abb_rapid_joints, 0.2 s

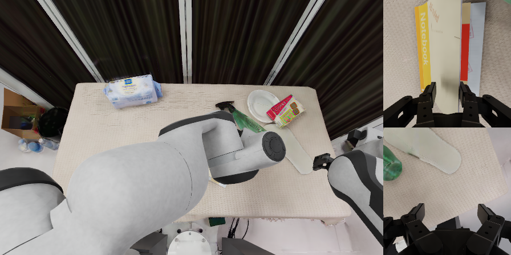R joints -13 -24 -10 -157 -6 134 -39, 348 -392 206, 1 -1 -100, -40 -92 1, 82. L joints -7 15 -37 -132 32 134 -91, 382 -65 105, 9 23 -97, -36 -90 -25, 35. Camera 199 33 862, 39 3 -92, 7 -100 0
T_ROB_R: MoveAbsJ [-12.7,-23.7,-9.7,-156.9,-6.2,133.9,-39.0], vmax, fine, tool0;
T_ROB_R: g_MoveTo 81.7;
T_ROB_L: MoveAbsJ [-7.0,15.1,-36.7,-132.1,32.2,133.9,-90.9], vmax, fine, tool0;
T_ROB_L: g_MoveTo 35.5;

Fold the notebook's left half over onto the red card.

T_ROB_R: MoveAbsJ [-16.0,-26.8,-13.9,-156.7,-8.4,130.2,-46.1], vmax, fine, tool0;
T_ROB_R: g_MoveTo 81.5;
T_ROB_L: MoveAbsJ [-15.6,25.0,-31.9,-123.7,42.9,125.4,-101.8], vmax, fine, tool0;
T_ROB_L: g_MoveTo 44.6;
